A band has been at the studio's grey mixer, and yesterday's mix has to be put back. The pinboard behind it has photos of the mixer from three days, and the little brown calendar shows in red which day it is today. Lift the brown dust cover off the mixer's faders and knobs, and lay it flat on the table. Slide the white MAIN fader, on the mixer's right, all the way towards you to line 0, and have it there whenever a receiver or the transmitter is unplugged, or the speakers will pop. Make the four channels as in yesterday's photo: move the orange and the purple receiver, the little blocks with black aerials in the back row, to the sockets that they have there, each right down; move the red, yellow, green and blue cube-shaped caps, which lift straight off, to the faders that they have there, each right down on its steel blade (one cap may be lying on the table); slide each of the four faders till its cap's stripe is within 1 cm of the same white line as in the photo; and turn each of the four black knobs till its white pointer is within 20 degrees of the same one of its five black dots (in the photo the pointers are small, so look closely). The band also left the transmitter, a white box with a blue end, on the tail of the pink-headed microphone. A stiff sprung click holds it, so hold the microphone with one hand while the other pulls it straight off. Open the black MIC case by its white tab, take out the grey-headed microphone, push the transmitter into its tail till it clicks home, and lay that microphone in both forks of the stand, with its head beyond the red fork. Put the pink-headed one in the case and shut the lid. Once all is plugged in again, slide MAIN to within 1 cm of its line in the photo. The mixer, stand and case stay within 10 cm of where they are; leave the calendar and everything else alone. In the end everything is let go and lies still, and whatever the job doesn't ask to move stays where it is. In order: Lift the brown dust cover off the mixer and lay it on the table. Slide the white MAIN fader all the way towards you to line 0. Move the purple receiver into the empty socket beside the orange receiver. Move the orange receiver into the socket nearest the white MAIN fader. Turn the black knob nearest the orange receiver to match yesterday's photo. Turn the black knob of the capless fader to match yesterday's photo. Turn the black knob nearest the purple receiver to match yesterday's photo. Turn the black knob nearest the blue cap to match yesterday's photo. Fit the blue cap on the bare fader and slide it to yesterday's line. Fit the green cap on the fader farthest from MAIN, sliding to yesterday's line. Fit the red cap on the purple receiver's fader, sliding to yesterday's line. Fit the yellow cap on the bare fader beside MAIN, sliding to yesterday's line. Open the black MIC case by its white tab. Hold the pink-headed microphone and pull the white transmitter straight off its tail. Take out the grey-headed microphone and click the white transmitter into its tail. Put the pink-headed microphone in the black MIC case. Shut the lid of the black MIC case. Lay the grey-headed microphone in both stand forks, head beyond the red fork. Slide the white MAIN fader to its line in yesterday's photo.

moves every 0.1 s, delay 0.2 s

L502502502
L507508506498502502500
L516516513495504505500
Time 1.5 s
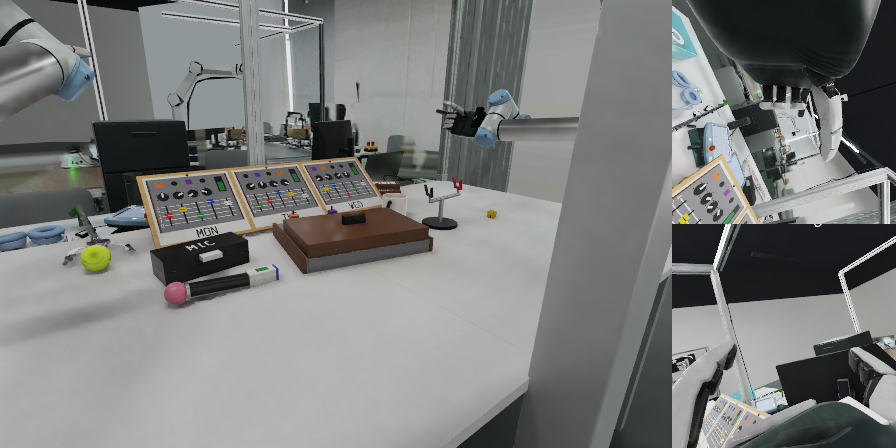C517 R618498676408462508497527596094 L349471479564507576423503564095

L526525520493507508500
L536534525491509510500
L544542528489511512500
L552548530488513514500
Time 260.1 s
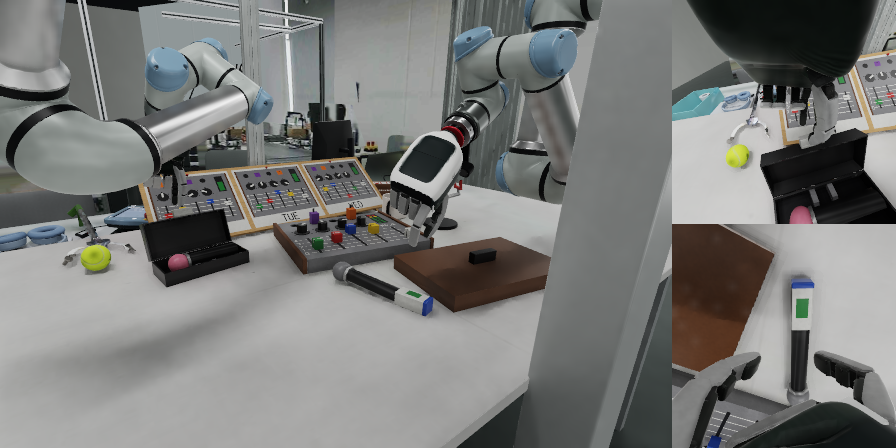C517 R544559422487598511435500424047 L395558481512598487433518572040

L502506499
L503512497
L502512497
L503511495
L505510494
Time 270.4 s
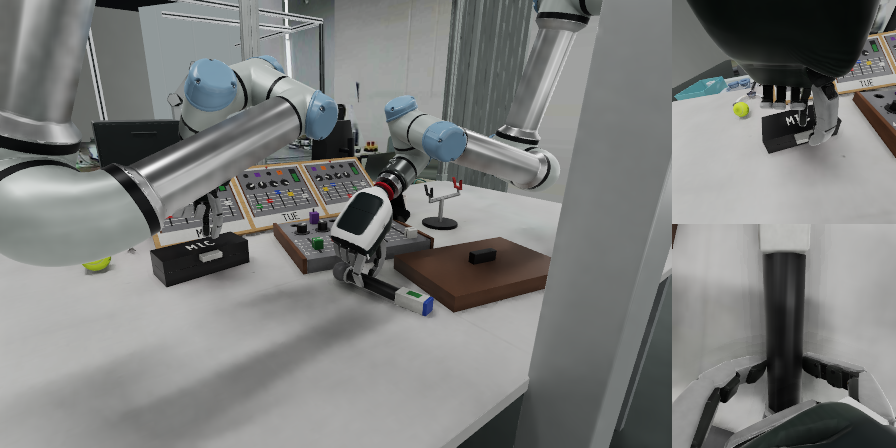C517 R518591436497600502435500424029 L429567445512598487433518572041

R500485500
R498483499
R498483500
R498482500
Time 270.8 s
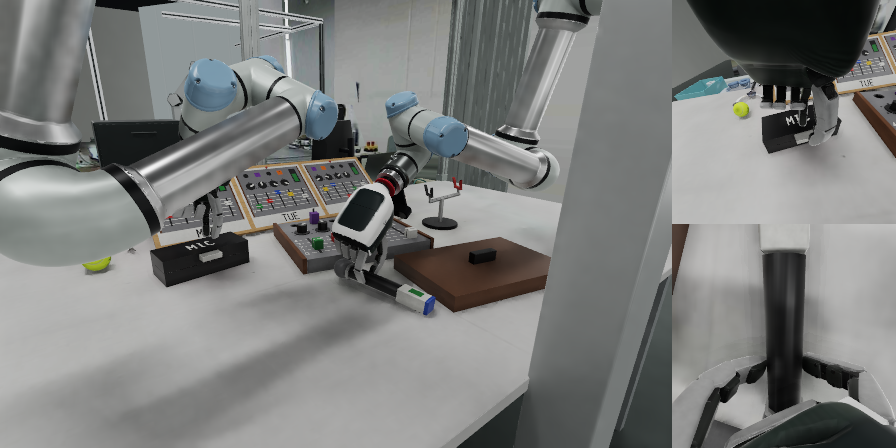C517 R519587436497600503435500424029 L429567445512598487433518572041

R498488500
R498493500
R498498500
R498498500
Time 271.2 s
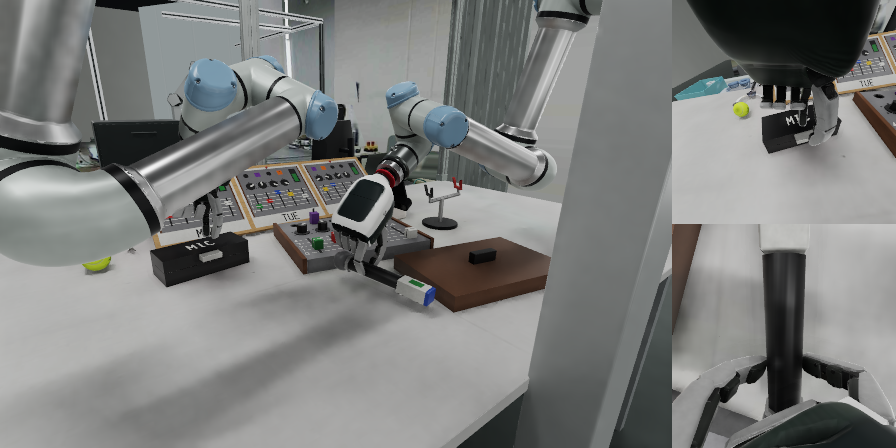C517 R519583436497600503435500424029 L429567445512598487433518572042

R499498500
R499498500
R499498500
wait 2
R500499501500501499490
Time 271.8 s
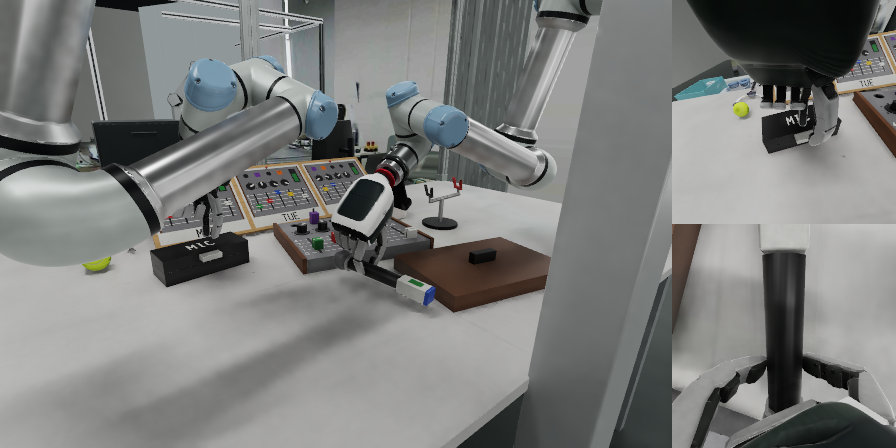C517 R519583436498600502435500424029 L429567445512598487433518572042

R503496505500505497490
R507493511500511495490
R512490518501517492490
R518489524501521490490
R523485530501525489490
R527481536502529490490
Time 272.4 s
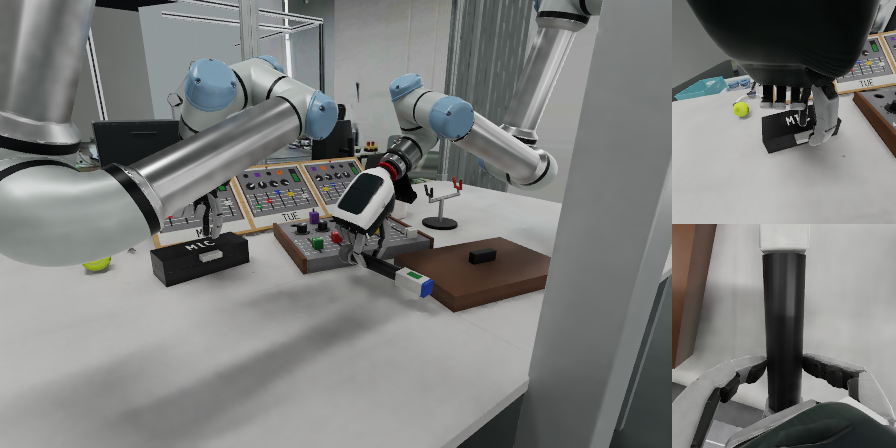C517 R523579443509600503420509441029 L429567445512598487433518572042

R532478544503532490490
R537475551504534491490
R541471557504535492490
R544468563505536494490
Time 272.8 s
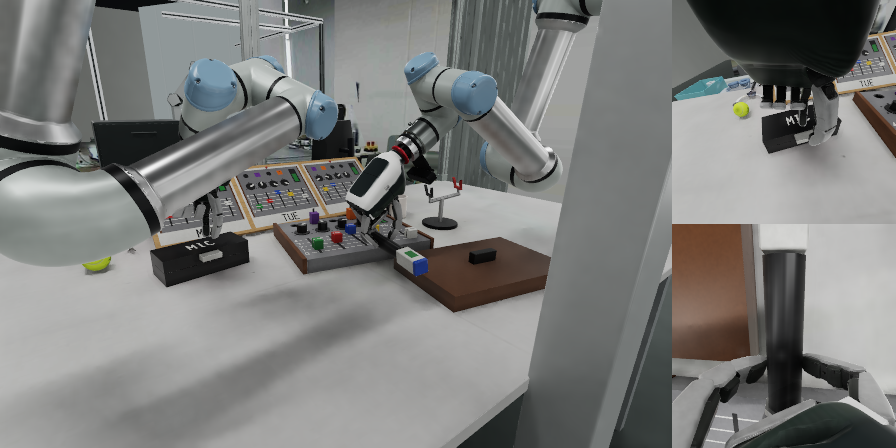C517 R532571458520598501406519473029 L429567445512598487433518572042

R546464567507535497490
R548461570508534500490
R548459570509531502490
R546457570510529503490
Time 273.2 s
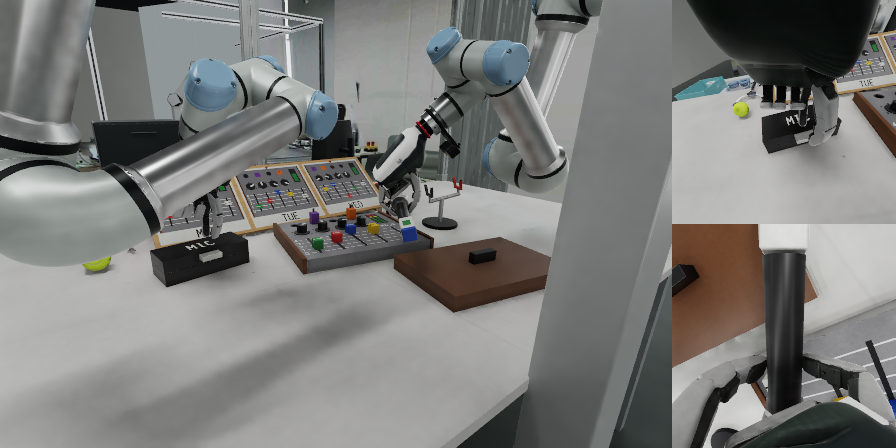C517 R549557482524597498405524519029 L429567445512598487433518572042

R543457566510525504490
R540457560510521505490
R534461552509517506490
R528466543508514505490
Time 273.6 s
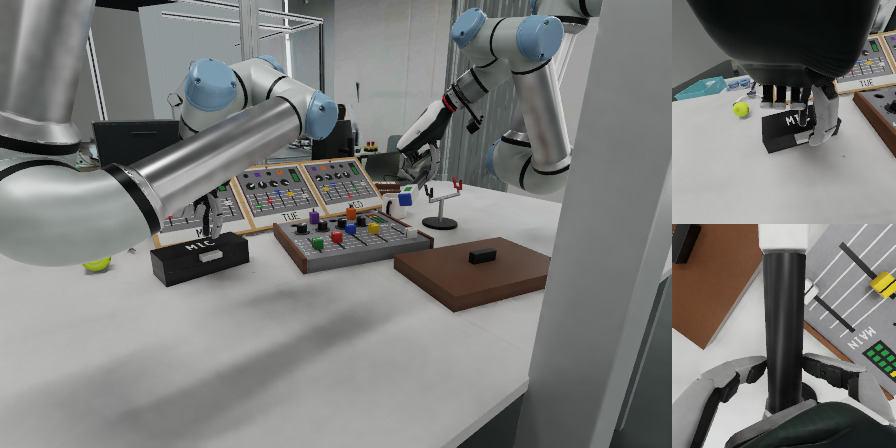C517 R565541507519598503416514552029 L429567445512598487433518572042

R521475532507510504490
R514484519504505502490
R506494508
R502499503
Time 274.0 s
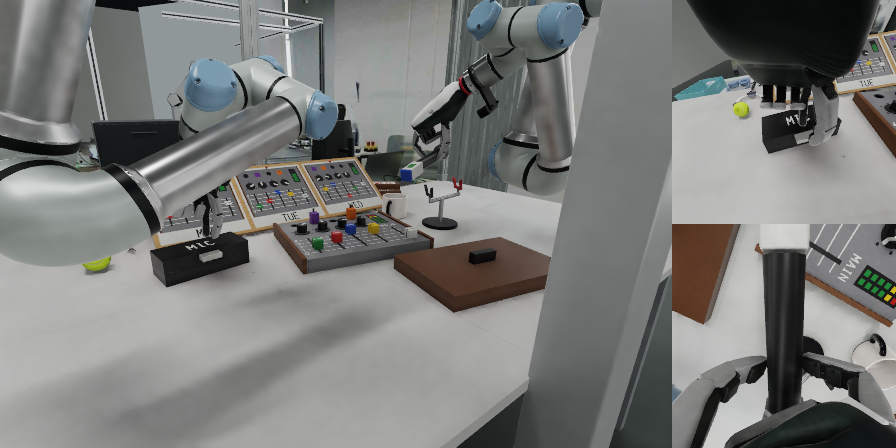C517 R573531520514599509423505564029 L429567445512598487433518572042

hold
hold
hold
R502502502501502499490
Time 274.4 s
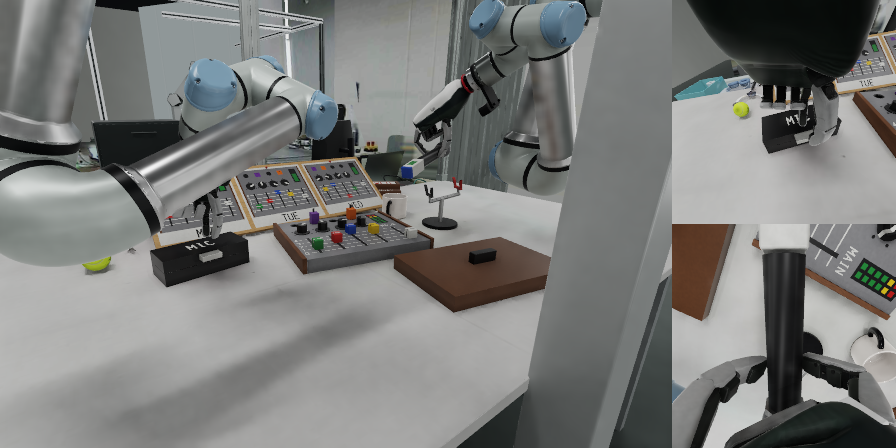C517 R573530521514599509423505564029 L429567445512598487433518572042

R505506508500506499490
R509513517500511498490
R514519527500516497490
R519524534500520497490
R525526542501523498490
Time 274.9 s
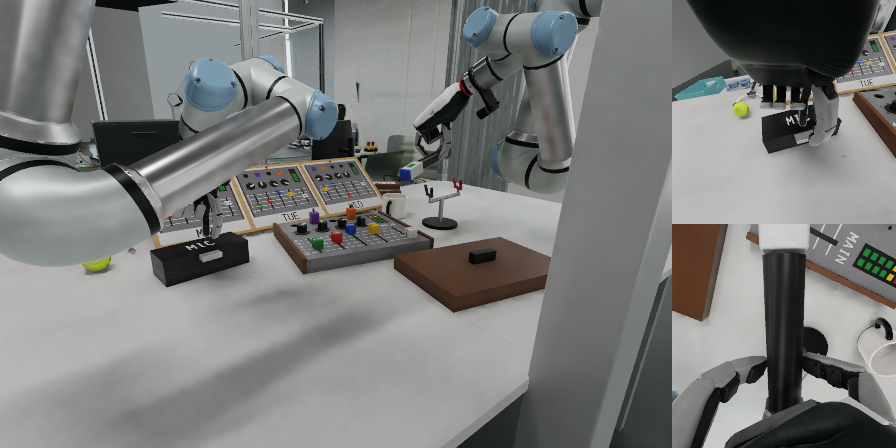C517 R576534526517598507432506573029 L429567445512598487433518572042

R530528547502525499490
R533527550504526500490
R535525549504525500490
R534520545504521500490
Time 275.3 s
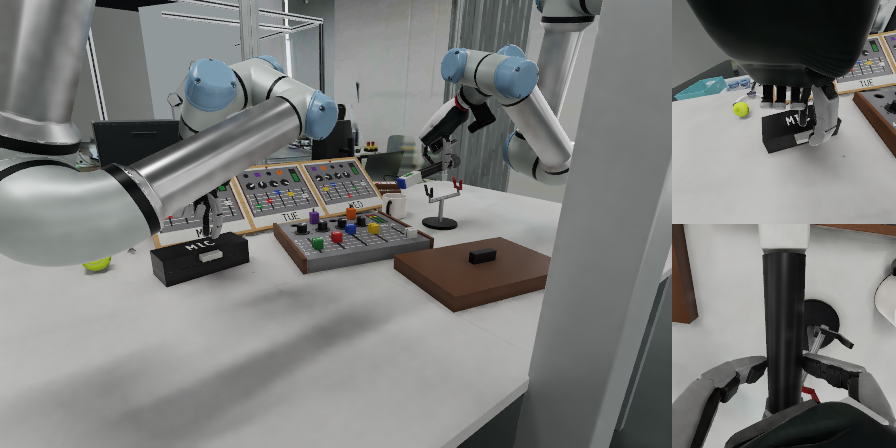C517 R587545545520598504461504592029 L429567445512598487433518572042

R529515536504517501490
R519509523503510501490
R509504511502505500490
R502500504
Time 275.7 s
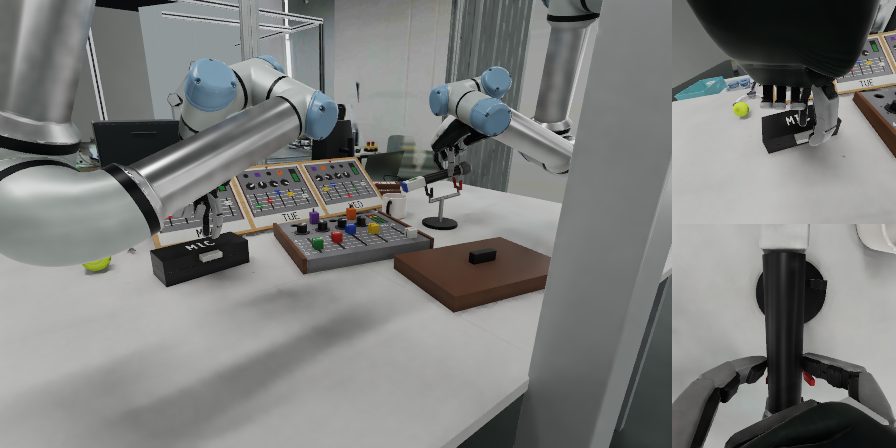C517 R596551557520598504480500598029 L429567445512598487433518572042

hold
hold
hold
R503504501500500501490
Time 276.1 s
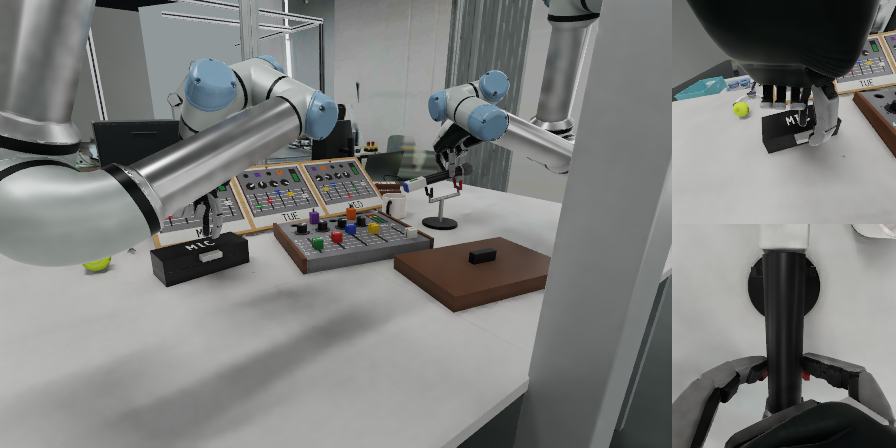C517 R597551557520598504480500598029 L429567445512598487433518572042

R506509502
R506515502
R504516501
R503516500
R503514500
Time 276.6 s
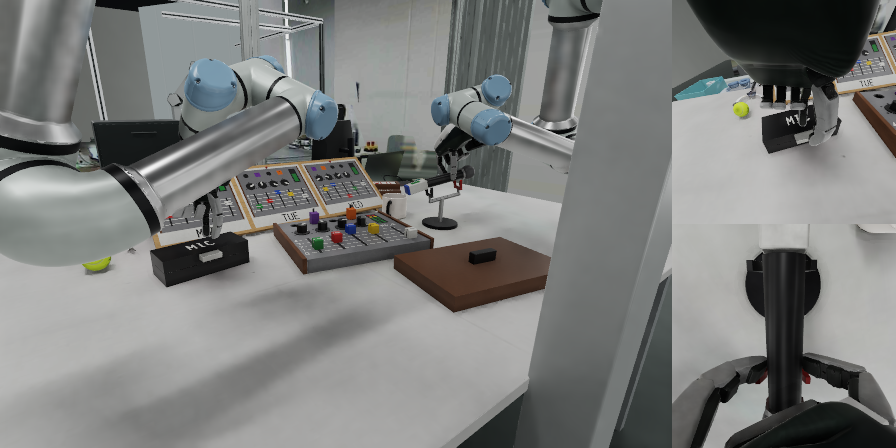C517 R599556558520598504480500598029 L429567445512598487433518572042

R502512500
R502510500
R501506500
R501503500
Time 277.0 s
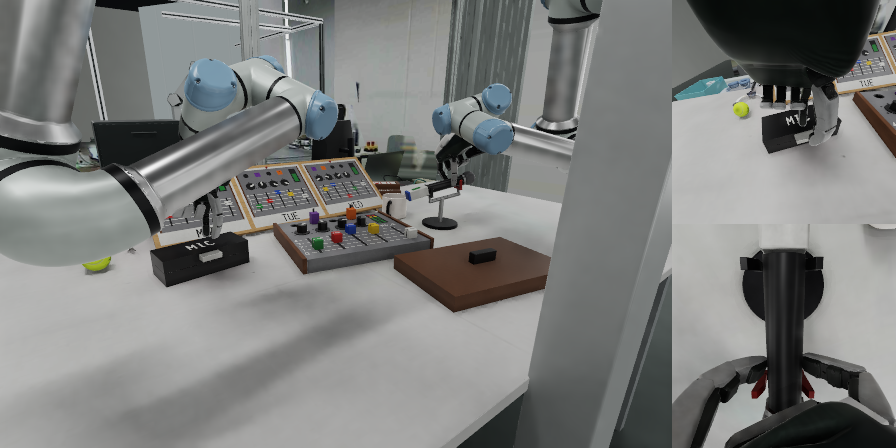C517 R599559558519598504480500598029 L429567445512598487433518572042

R500502499500501500521
R500502499499501500521
R500502499499500500517
R500501500500499500506
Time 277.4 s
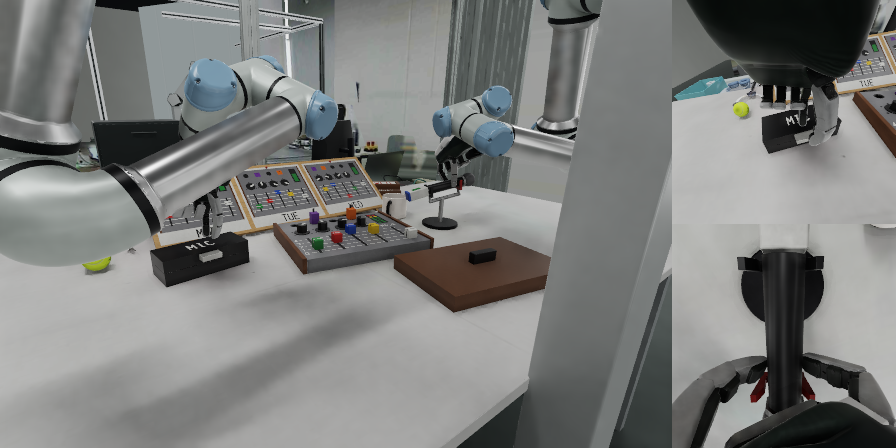C517 R599560558519598504481500598037 L429567445512598487433518572042

hold
hold
hold
R501494500500500500506
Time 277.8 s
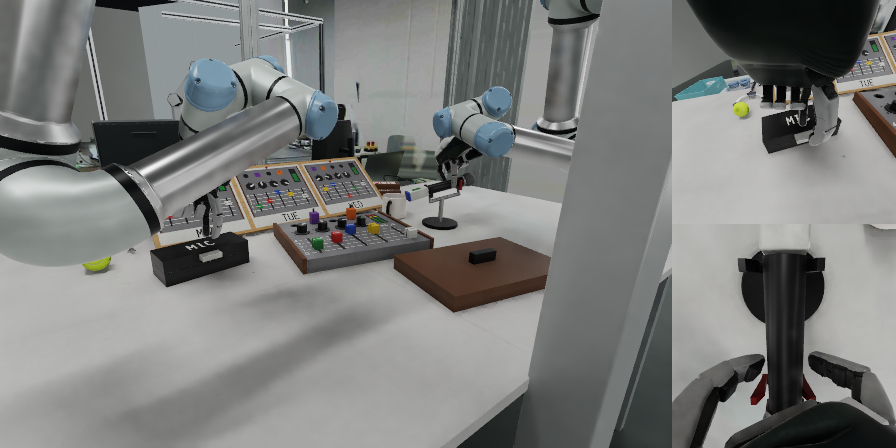C517 R599560558519598504481499598039 L429567445512598487433518572042

R500488500500500500506
R500484500500500500507
R500485500500500500506
R500485500500500500507
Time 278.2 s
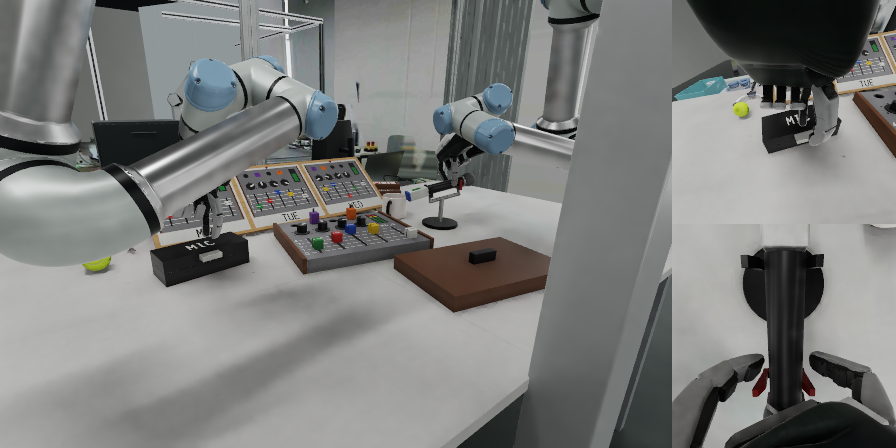C517 R600556558520598504481500598042 L429567445512598487433518572042

R499484500500500500506
R499484500500500500507
R500484500500500501506
R500490500500500501505
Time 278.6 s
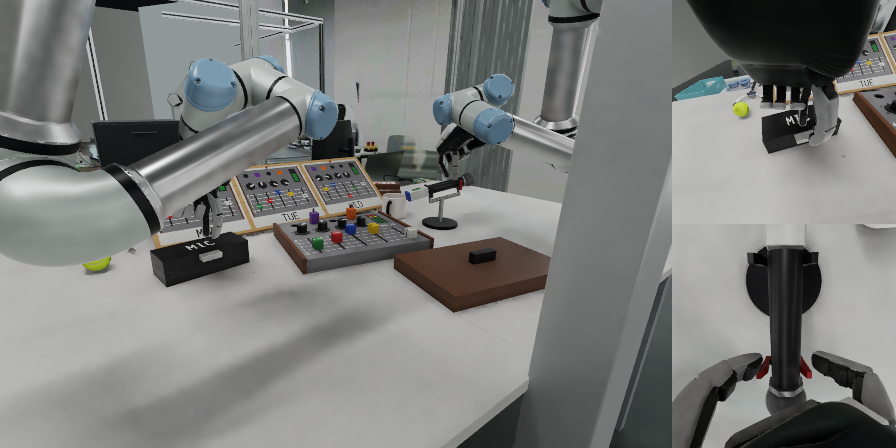C517 R599551558520598504481500598045 L429567445512598487433518572042

R500496500500500500505
hold
hold
hold
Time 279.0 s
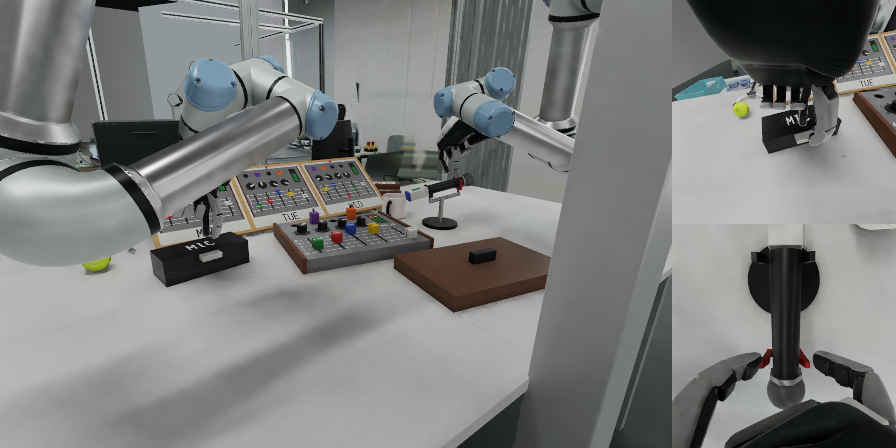C517 R600549558520598504481500598046 L429567445512598487433518572042

hold
R509485510500501500500
R532454527
R553427538
R551433530
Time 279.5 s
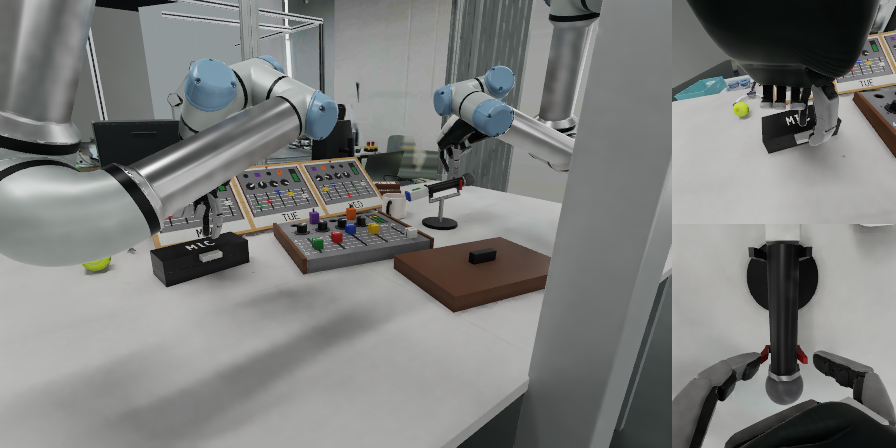C517 R603543562520598504481500598046 L429567445512598487433518572042

R527466514
R507491503
hold
hold
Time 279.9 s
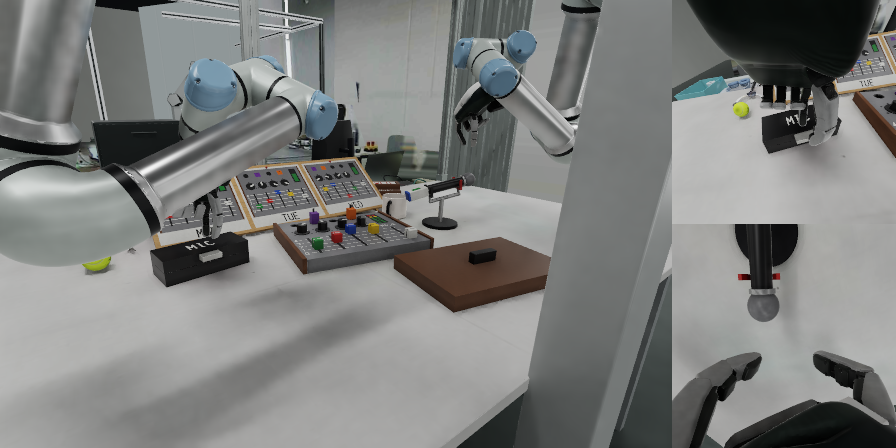C517 R616526570520598504481500598046 L429567445512598487433518572042

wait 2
L508502504499503499500
L528507513497509497500
L557512526494519494500
L583511536492528491500
L600506542492535490500
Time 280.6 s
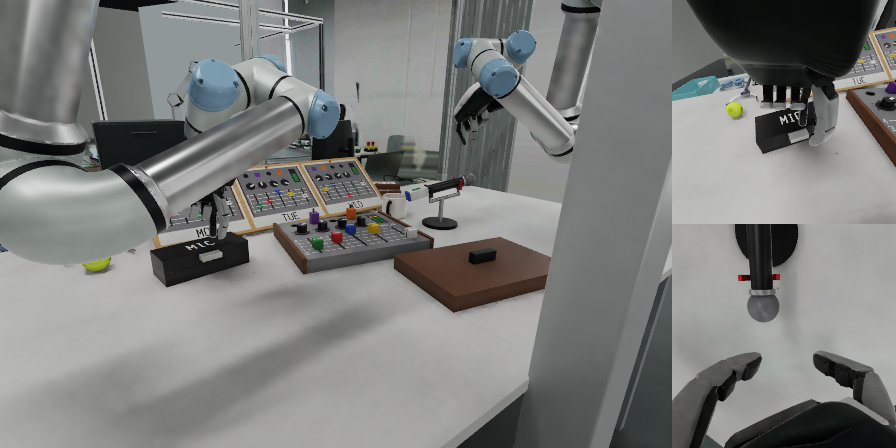C517 R616526570520598504481500598046 L442570451514597480446525581042

L605495544495539491500
L602486542498541492500
L590480537500538494500
L571479529501532496500
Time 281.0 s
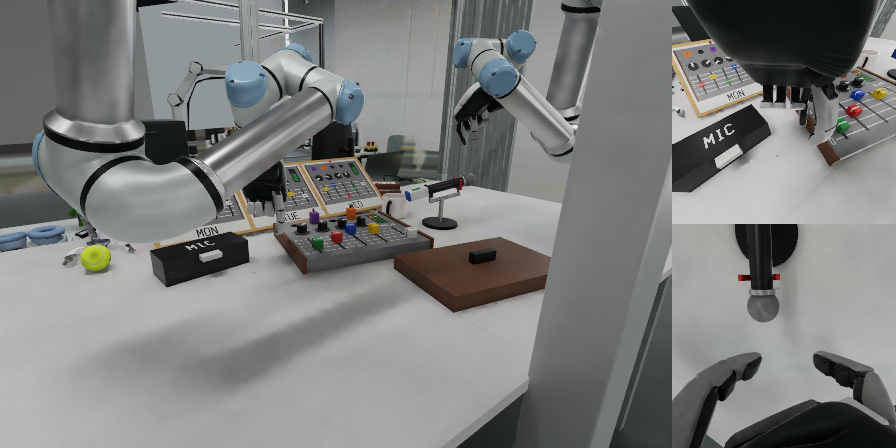C517 R616526570520598504481500598046 L479568467512594467494534594042

L545484518502520498500
L520492508501509499500
L505498502
hold
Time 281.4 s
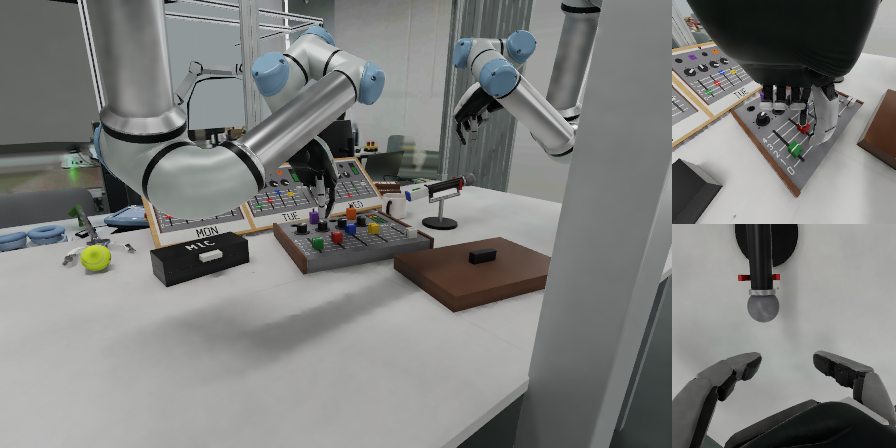C517 R616526570520598504481500598046 L494563473506594466517532593042

hold
hold
L508502503501504499500
L526507511502512498500
L551515522504524497500
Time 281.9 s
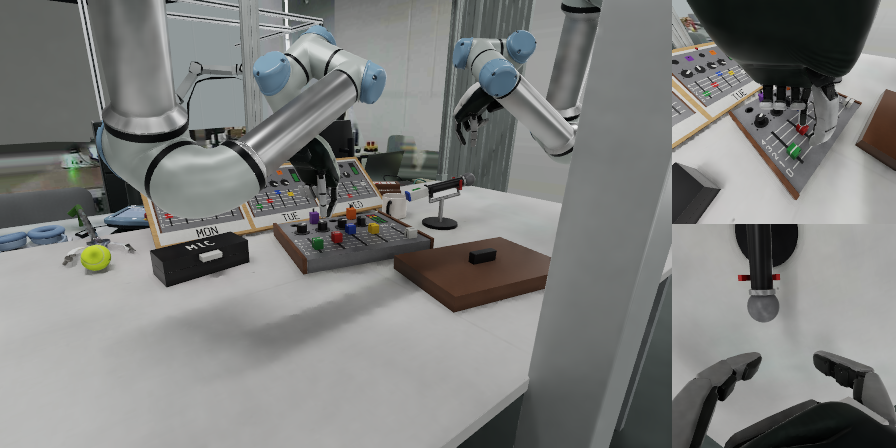C517 R616526570520598504481500598046 L495563473506594466518532593042

L574519530507535496500
L588521534511542495500
L594519533515545494500
L593516531517544493500
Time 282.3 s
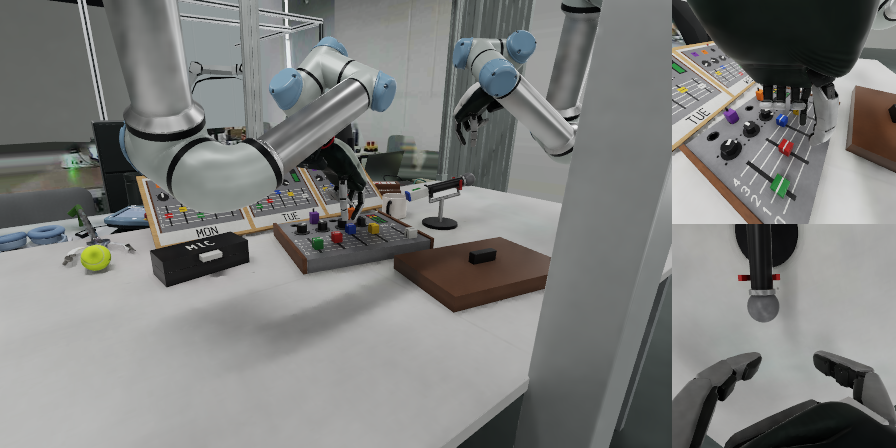C517 R616526570520598504481500598046 L522570485498597476560520577042

L584511525517539493500
L568506518514531494500
L545503510510520496500
L520501504504509499500
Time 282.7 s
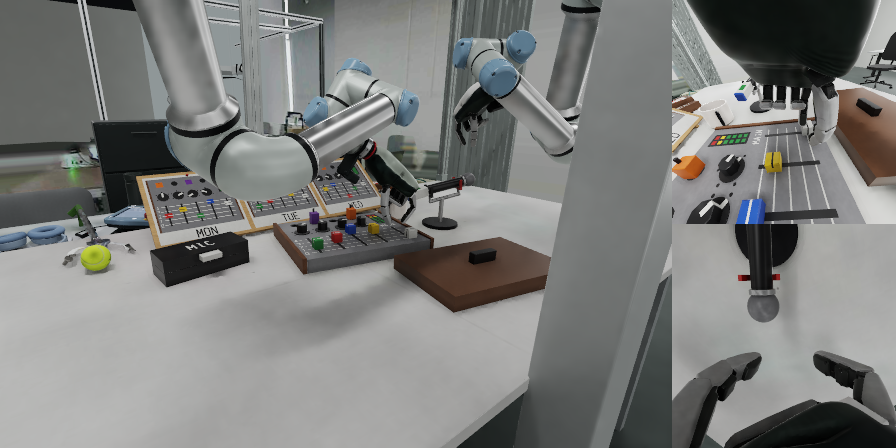C517 R616526570520598504481500598046 L550574494499600497590502544042

L506501500
hold
hold
hold
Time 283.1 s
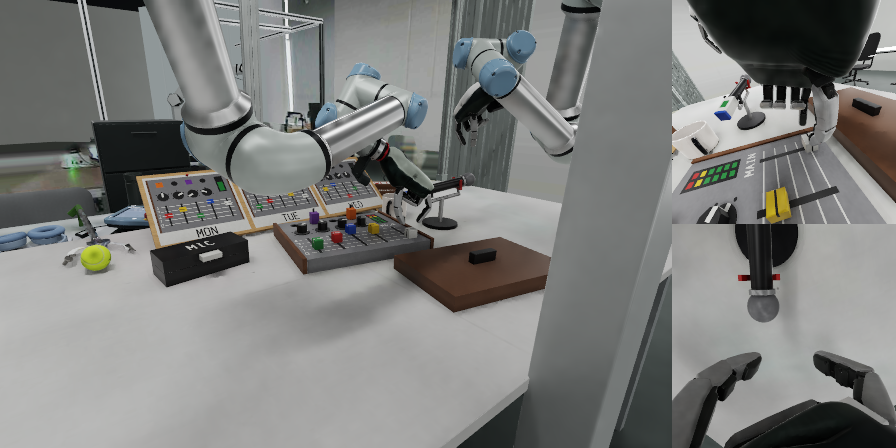C517 R616526570520598504481500598046 L554574495500600500592501539042

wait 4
L501506500500500500506
L503512500500500500506
L503511500501500500505
L500513499
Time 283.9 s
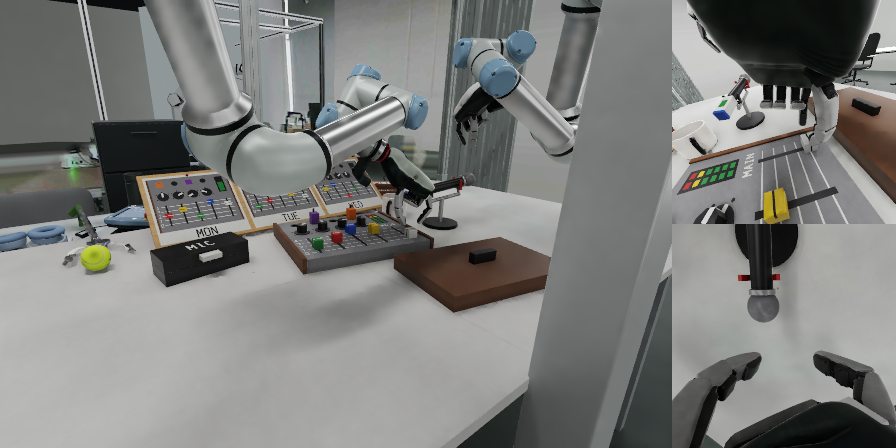C517 R616526570520598504481500598046 L554576495500600500592500539043

L499514500
L499512500
L499510500
L499510499
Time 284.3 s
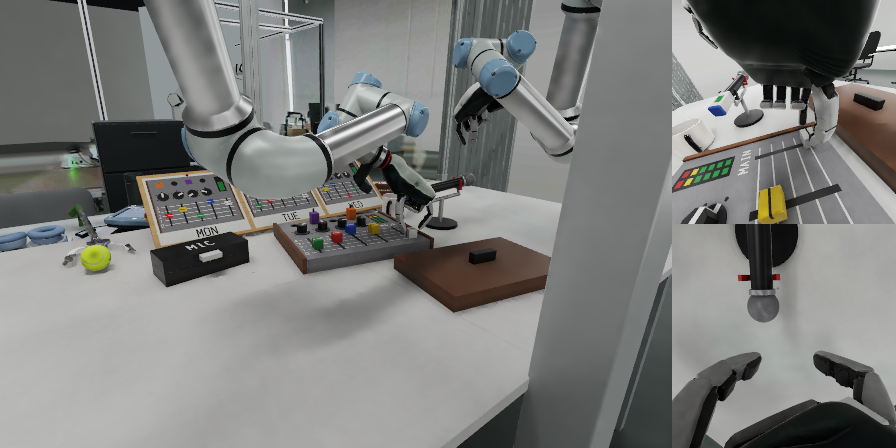C517 R616526570520598504481500598046 L555580495500600500592500539044

L499508500
L499505499
L499502500499500500495
L499501500499500500495
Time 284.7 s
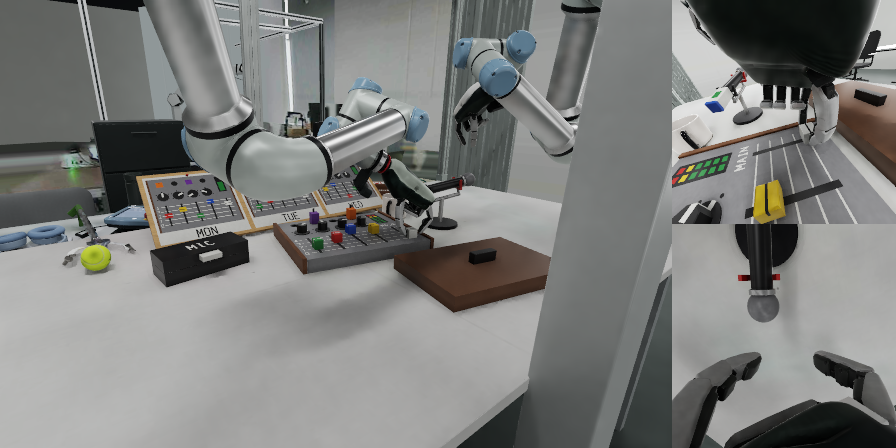C517 R616526570520598504481500598046 L555583495500600500592500539044

L499501500500500500491
L499499502501500500495
L499500501500500500491
L499501499499500500495
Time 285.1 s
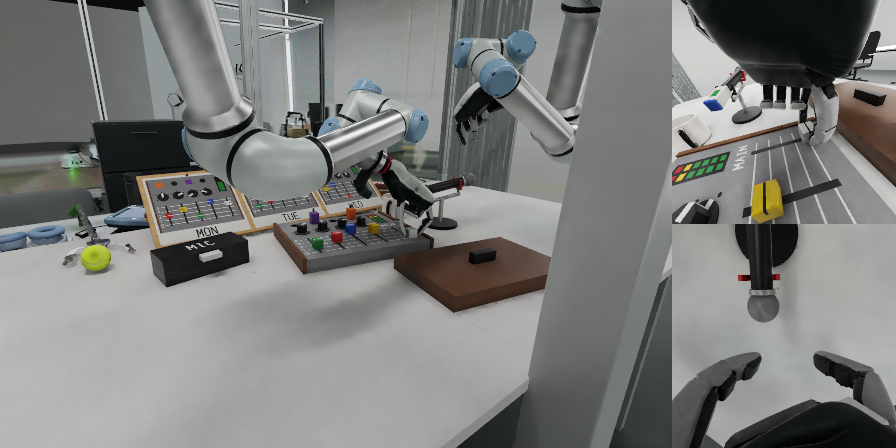C517 R616526570520598504481500598046 L555583495500600500592500539039

L499499500500500500491
L500499501501500500495
L500499501500500500491
L499501499500500500495
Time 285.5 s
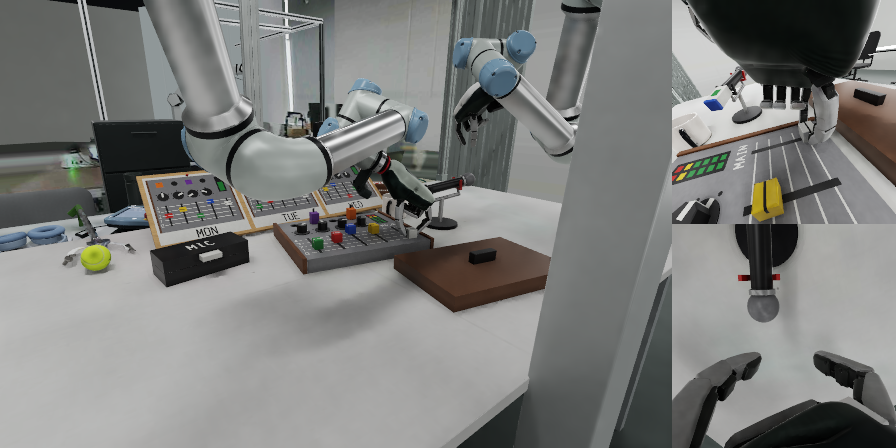C517 R616526570520598504481500598046 L555583495500600500592500539028

L499501499499500500491
L499501499500500500495
L500501499500500500495
L499501502500500500495
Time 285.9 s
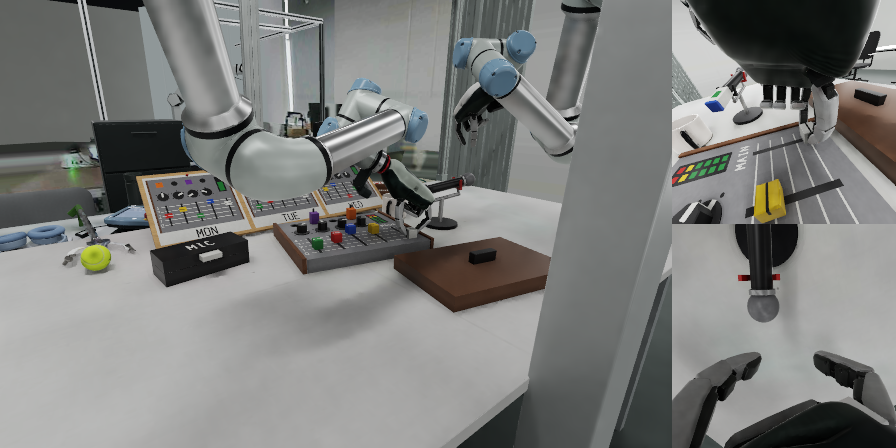C517 R616526570520598504481500598046 L555583495500600500592500539027

L498501505500500500505
L495501510
L494501513
L496501510
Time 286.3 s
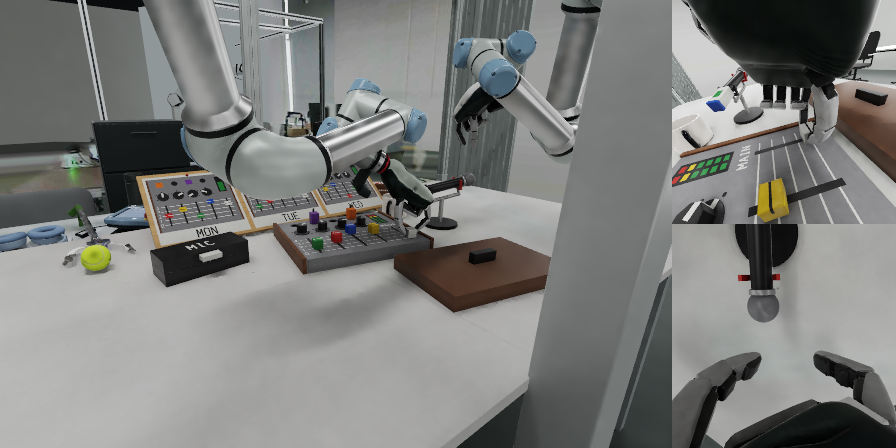C517 R616526570520598504481500598047 L554583497500600500592500539027

L496501510
L495501511
L495501510
L496501509
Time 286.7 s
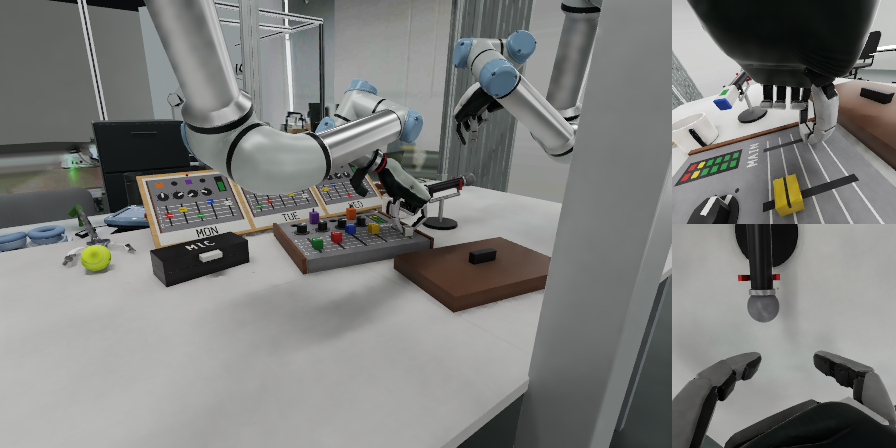C517 R616526570520598504481500598047 L552583501500600500592500539027

L496501510
L495501511
L496501509
L496501508
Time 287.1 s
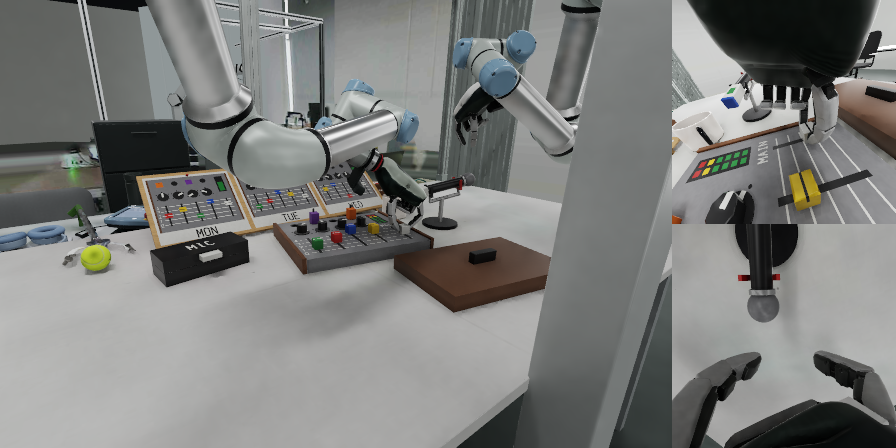C517 R616526570520598504481500598047 L550583505500600500592500539027

L497501506
L499501502
hold
L500501499499500500523
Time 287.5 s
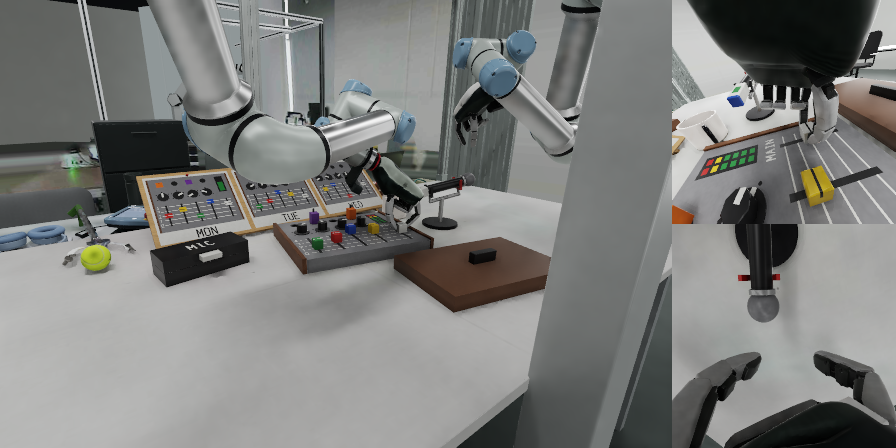C517 R616526570520598504481500598047 L549583507500600500592500539027

L500501499499500500523
L500500500500500500510
L501498502
L501498501
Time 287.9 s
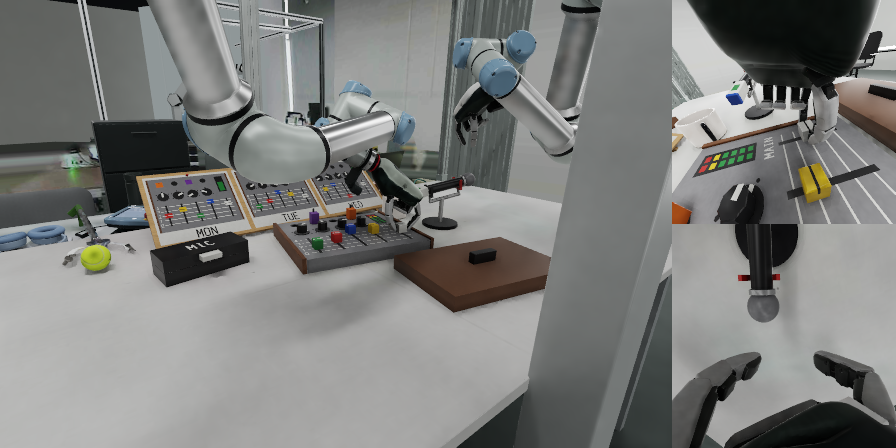C517 R616526570520598504481500598047 L549583506500600499592500539037

hold
L500495499499500500506
L500490499500500500506
L500485500500500500507
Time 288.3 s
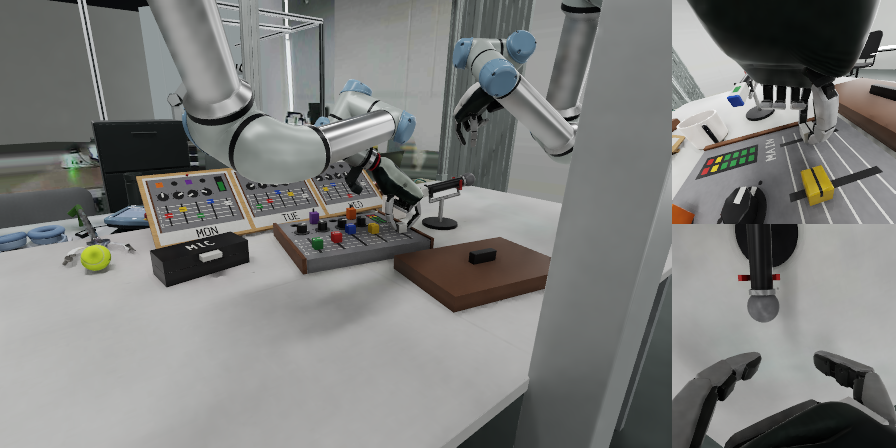C517 R616526570520598504481500598047 L549583507500600500592500539038

L500483502501500500507
L499484501500500500507
L501483502500500500506
L501489501500500500505
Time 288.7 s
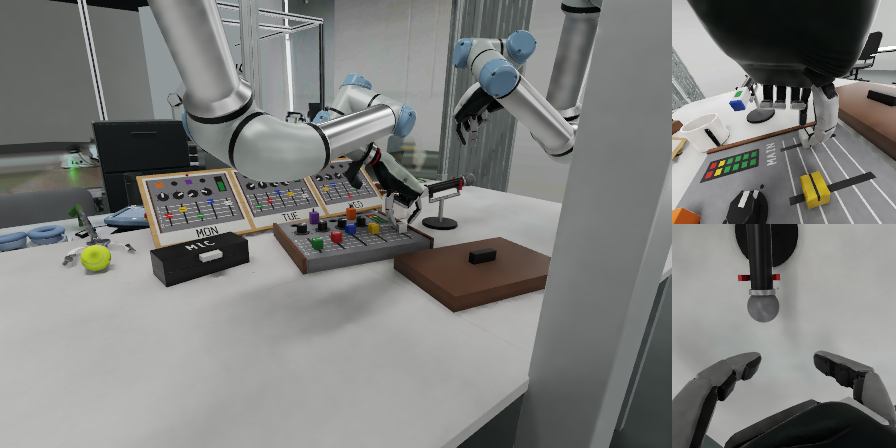C517 R616526570520598504481500598047 L549577506500600500592500539043

L500494502
L500498501
hold
hold
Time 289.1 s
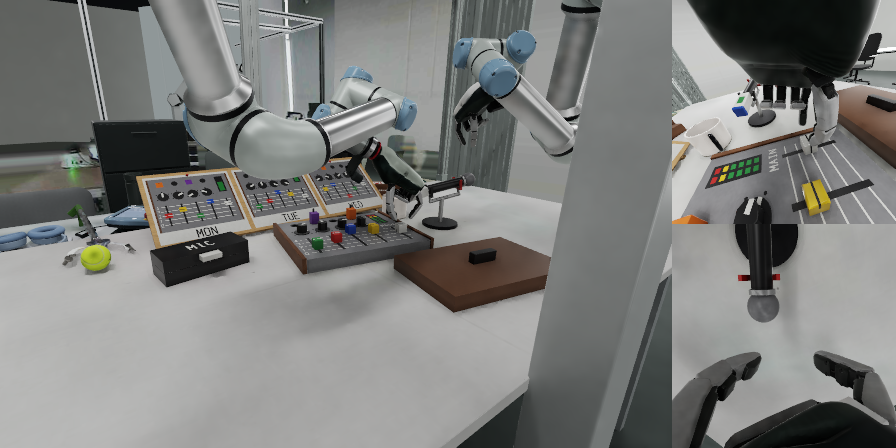C517 R616526570520598504481500598047 L549575507500600500592500539044

hold
L495485498
L483453492
L473427483
L473435481
L486468488
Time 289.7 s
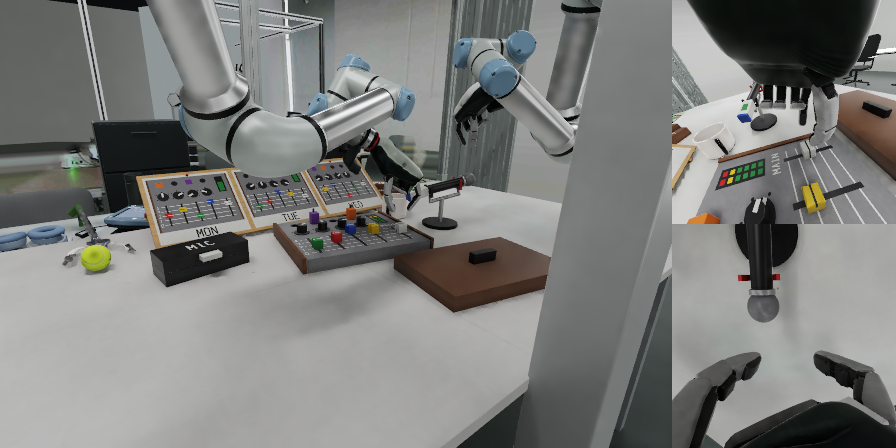C517 R616526570520598504481500598047 L543557503500600500592500539044

L495493496
hold
hold
hold
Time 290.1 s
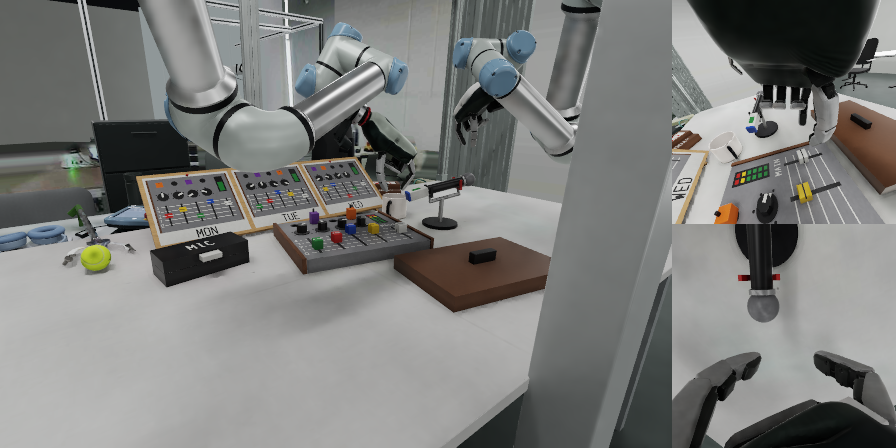C517 R616526570520598504481500598047 L541552501500600500592500539044

hold
hold
hold
hold
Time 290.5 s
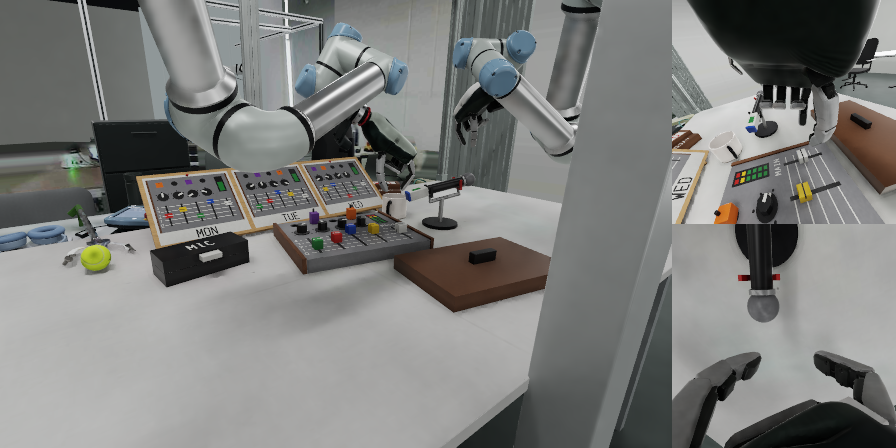C517 R616526570520598504481500598047 L541552501500600500592500539044

hold
hold
hold
hold
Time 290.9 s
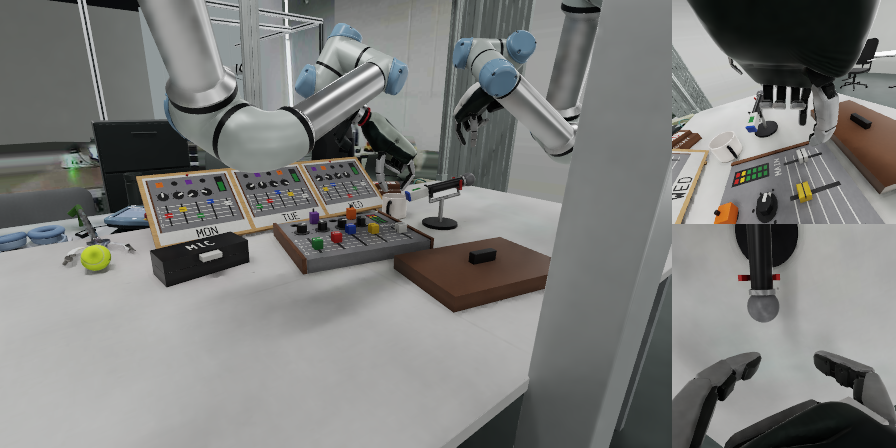C517 R616526570520598504481500598047 L541552501500600500592500539044

hold
hold
hold
hold
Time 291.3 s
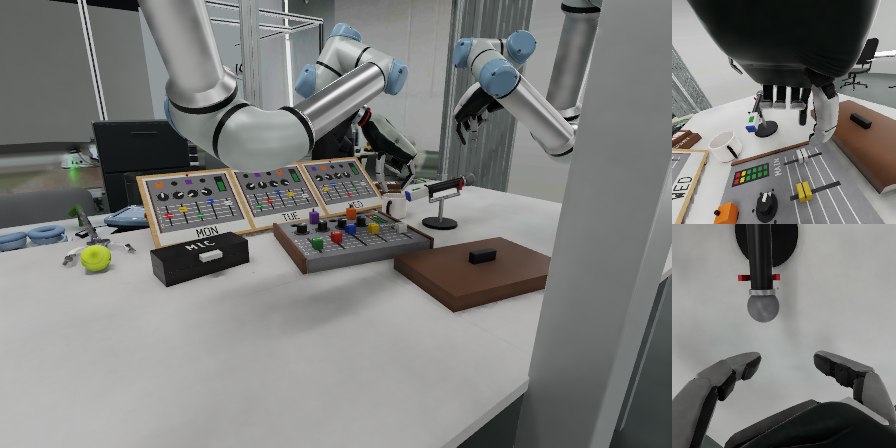C517 R616526570520598504481500598047 L541552501500600500592500539044

done
